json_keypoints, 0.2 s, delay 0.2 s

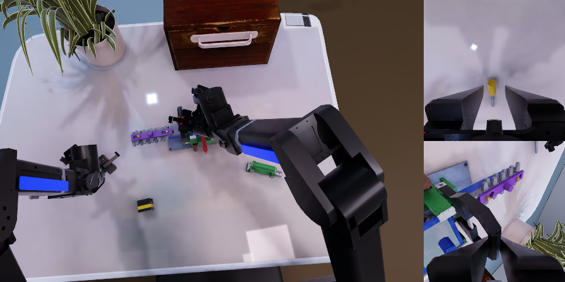R 478 22 140, 50 62 -61, 0 70 71, 14. L 400 315 24, 38 26 -89, -56 83 0, 34. Camera 206 -40 759, 30 -3 -95, -16 -99 -2
{"right": {"points": [418.7, -51.7, 213.4, 478.4, 10.5, 128.3, 478.3, 34.5, 152.5]}, "left": {"points": [354.4, 283.7, 130.2, 385.2, 337.6, 24.0, 415.7, 293.0, 23.9]}}

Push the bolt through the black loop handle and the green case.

{"right": {"points": [418.7, -51.6, 213.5, 478.4, 15.5, 133.3, 478.3, 29.6, 147.5]}, "left": {"points": [357.4, 285.0, 119.9, 388.2, 337.9, 13.3, 418.3, 293.6, 13.5]}}
